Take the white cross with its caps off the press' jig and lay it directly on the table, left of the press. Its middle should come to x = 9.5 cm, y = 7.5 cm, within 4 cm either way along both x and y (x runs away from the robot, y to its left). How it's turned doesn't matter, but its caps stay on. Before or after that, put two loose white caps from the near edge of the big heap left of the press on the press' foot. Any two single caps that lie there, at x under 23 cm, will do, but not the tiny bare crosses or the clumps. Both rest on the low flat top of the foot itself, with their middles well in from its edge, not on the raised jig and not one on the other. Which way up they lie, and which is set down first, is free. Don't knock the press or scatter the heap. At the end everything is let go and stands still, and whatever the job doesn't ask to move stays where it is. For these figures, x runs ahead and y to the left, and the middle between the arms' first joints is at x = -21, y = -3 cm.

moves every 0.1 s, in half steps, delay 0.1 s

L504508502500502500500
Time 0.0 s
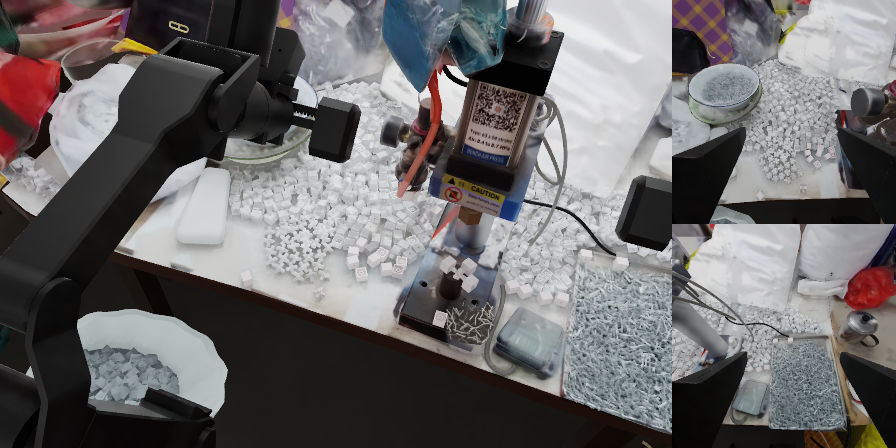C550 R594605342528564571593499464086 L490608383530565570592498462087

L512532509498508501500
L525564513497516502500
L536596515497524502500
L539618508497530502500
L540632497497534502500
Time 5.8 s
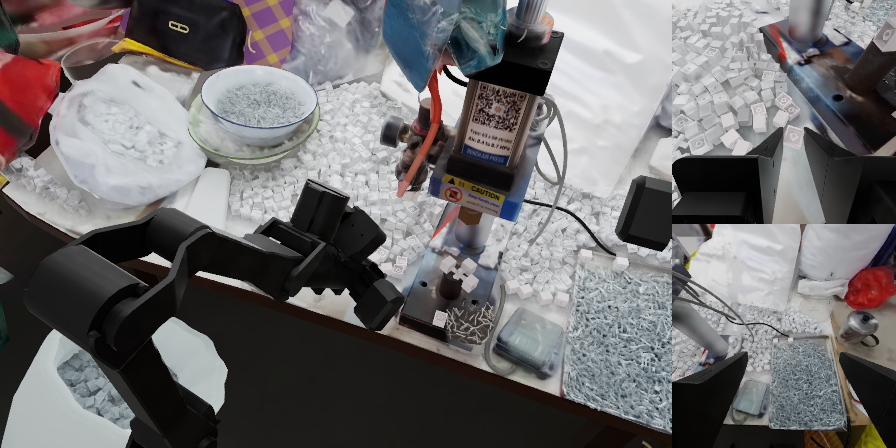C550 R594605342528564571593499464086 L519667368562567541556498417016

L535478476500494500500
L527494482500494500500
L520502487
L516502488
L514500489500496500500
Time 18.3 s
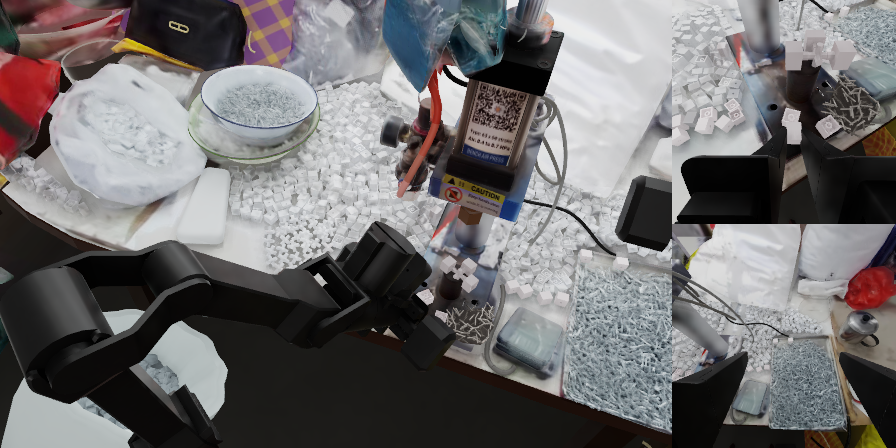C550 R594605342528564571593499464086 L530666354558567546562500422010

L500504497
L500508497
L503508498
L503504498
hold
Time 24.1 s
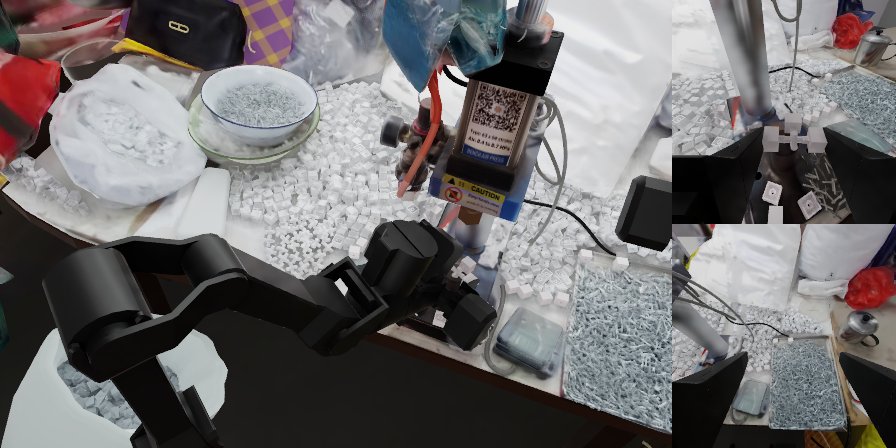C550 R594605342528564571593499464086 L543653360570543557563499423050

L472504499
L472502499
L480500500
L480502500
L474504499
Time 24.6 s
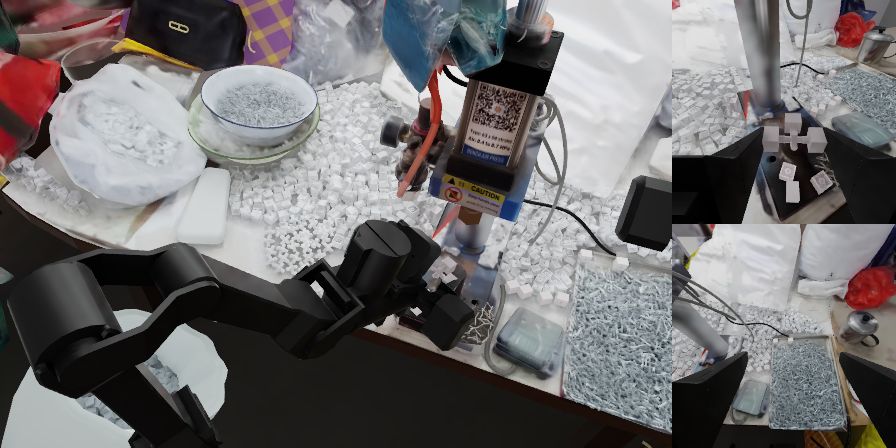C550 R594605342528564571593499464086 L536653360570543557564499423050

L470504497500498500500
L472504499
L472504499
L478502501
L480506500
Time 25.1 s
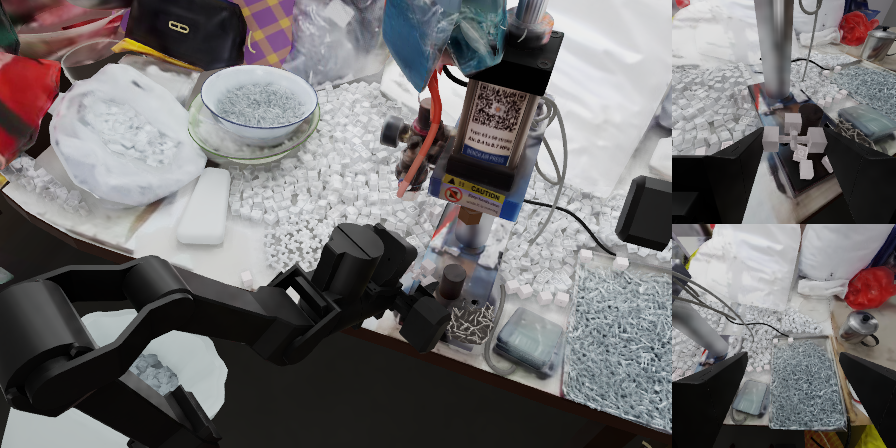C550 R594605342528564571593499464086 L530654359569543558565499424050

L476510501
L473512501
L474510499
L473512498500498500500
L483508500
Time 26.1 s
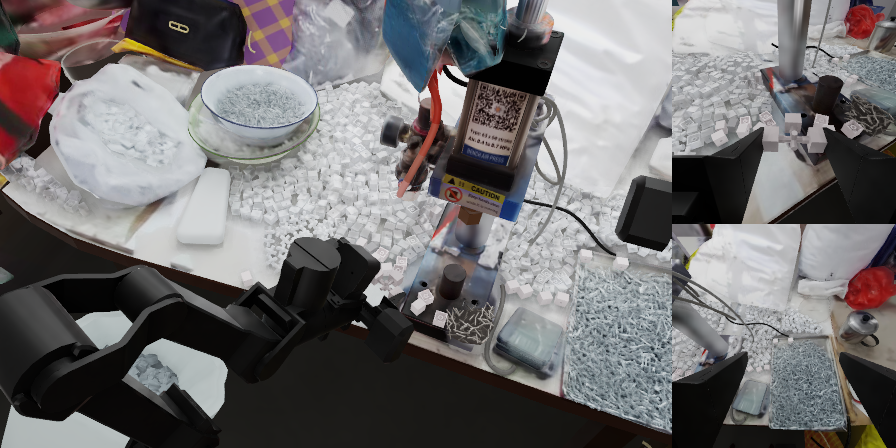C550 R594605342528564571593499464086 L519661359569543559565499424050

L490520500
L492520499
L492520499
L494518499
L496516501
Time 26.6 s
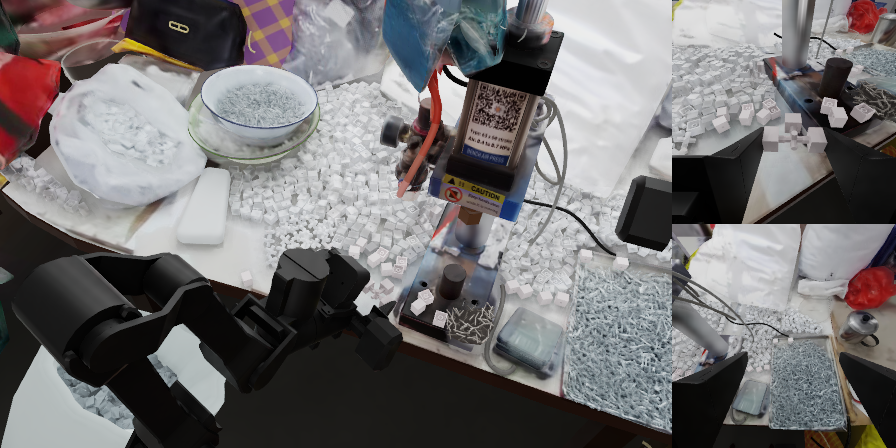C550 R594605342528564571593499464086 L517666359569542559565499424050

L494516499
L494514499
L497512500
L498510501
L498510501
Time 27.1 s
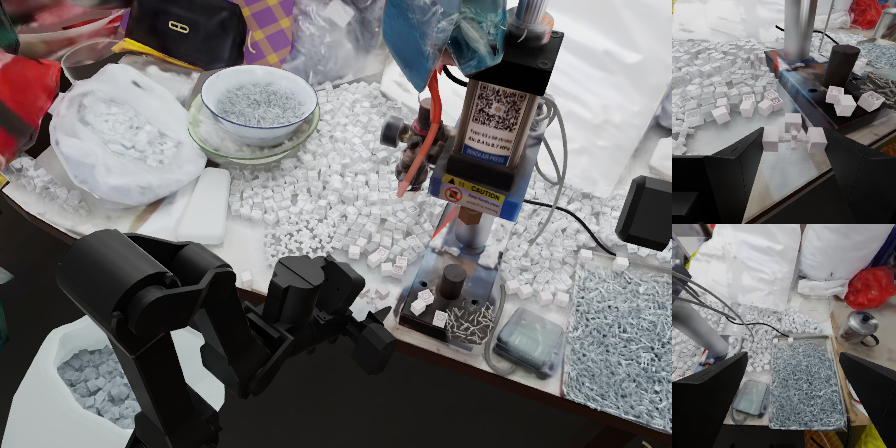C550 R594605342528564571593499464086 L516670359569542559565499424050

L497510500
L497508500
L497510500
L498510501
L499508498
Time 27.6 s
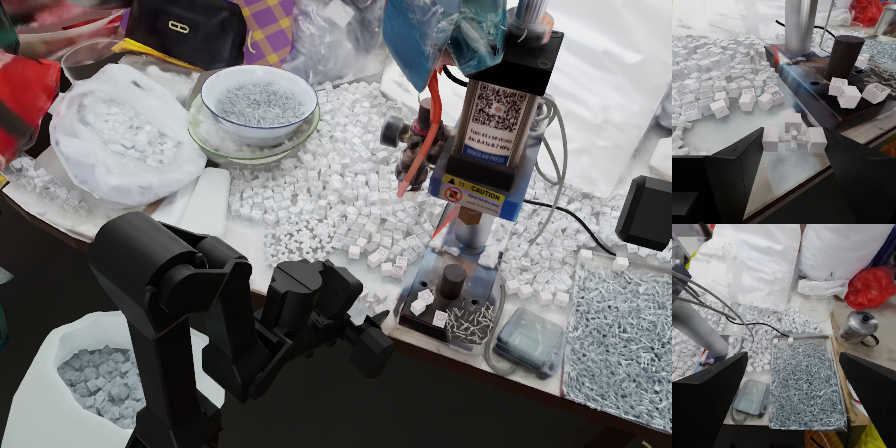C550 R594605342528564571593499464086 L515672359569542559565499424050

L499508498
L500510500
L500510500
L500508500
L500508500
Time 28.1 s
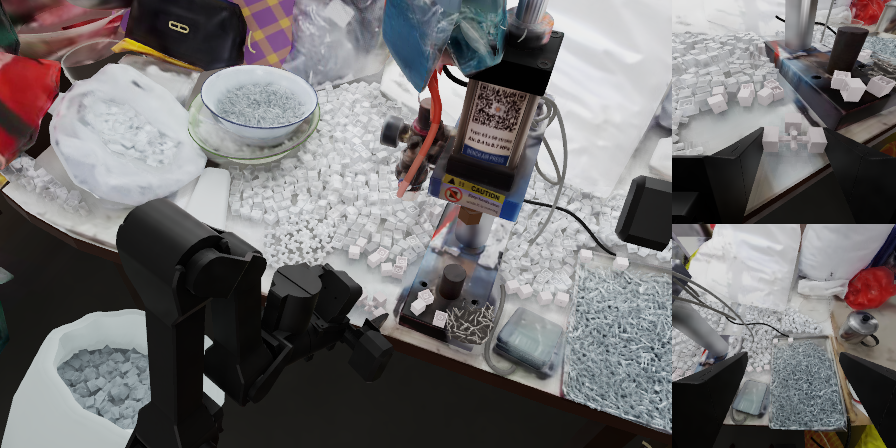C550 R594605342528564571593499464086 L515674359569542559565499424050

L500506500
hold
hold
hold
hold
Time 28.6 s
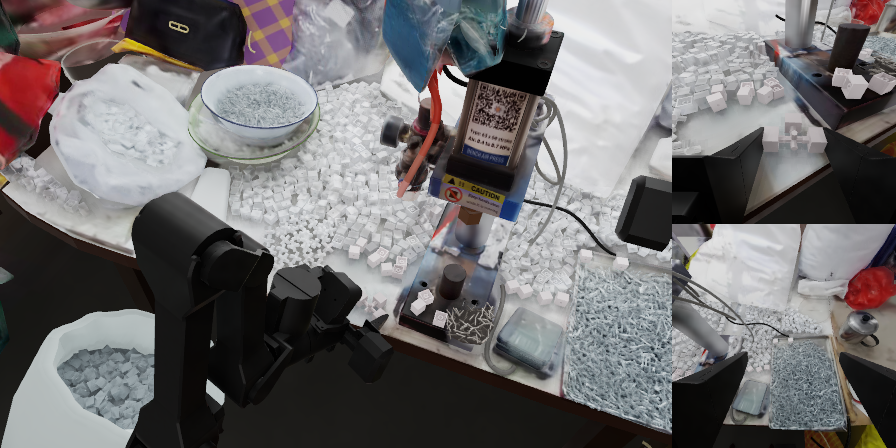C550 R594605342528564571593499464086 L515675359569542559565499424050

L500500500500500500518
L500500500500500500518
L498486497500500500511
L496468498
L492456496495500506504
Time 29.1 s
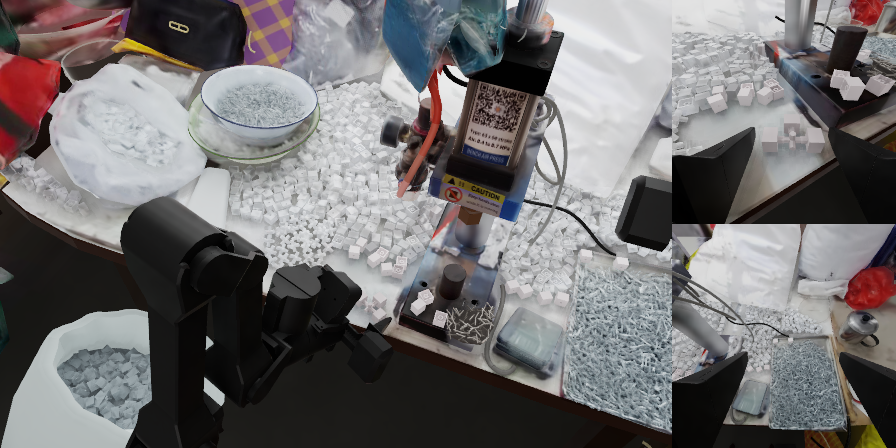C550 R594605342528564571593499464086 L515673359569542559565499424069

L490448493490500513500
L486438488483500518510
L484430485483500520508
L488452491490500513500
L496480498
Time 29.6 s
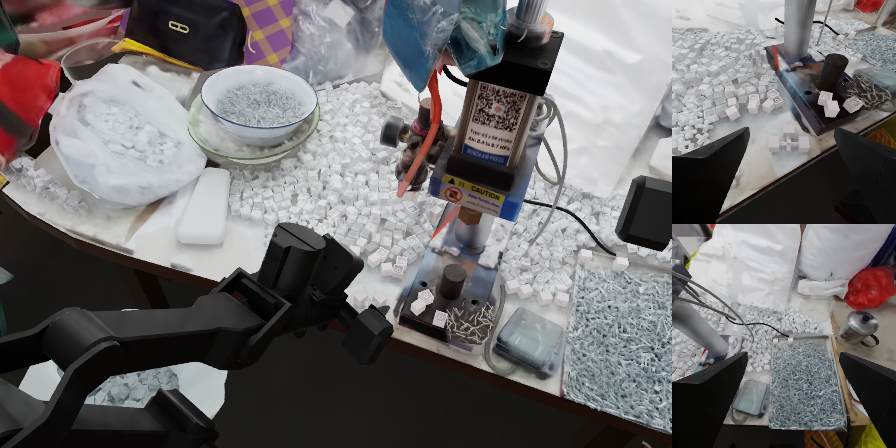C550 R594605342528564571593499464086 L511660356563557553565498424080

L501496502
L501496502
L501496502
hold
hold
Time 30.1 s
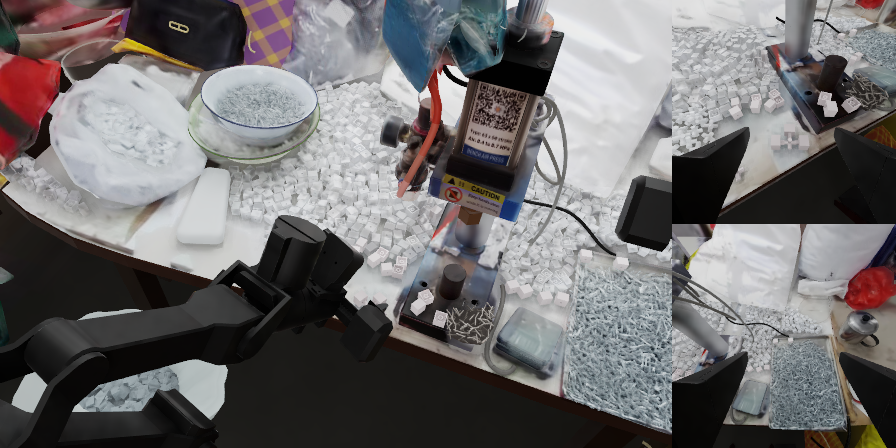C550 R594605342528564571593499464086 L511659356562558553565499424080

hold
hold
hold
hold
hold
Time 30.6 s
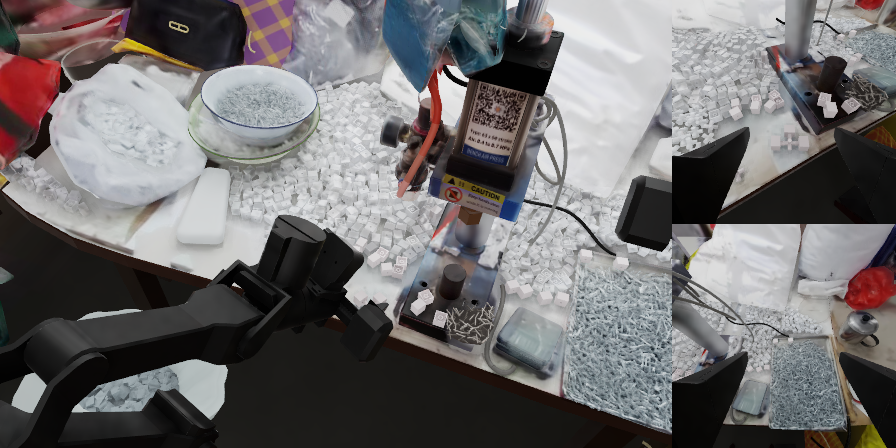C550 R594605342528564571593499464086 L511659356562558553565499424080

hold
hold
hold
hold
hold
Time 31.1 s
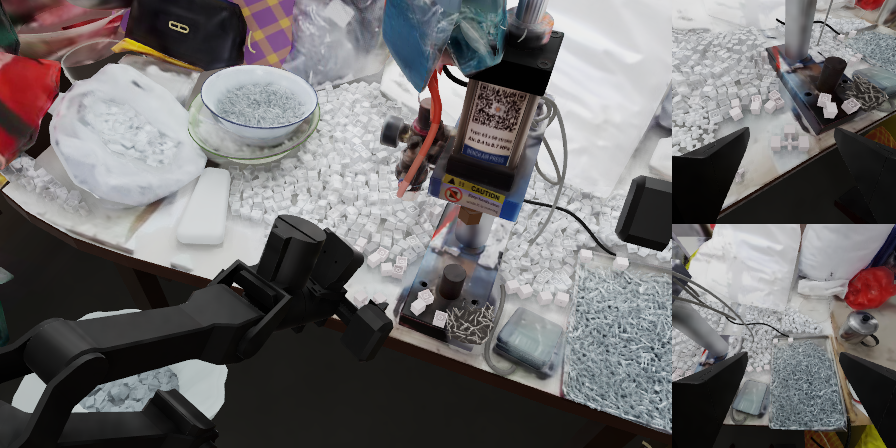C550 R594605342528564571593499464086 L511659356562558553565499424080

done
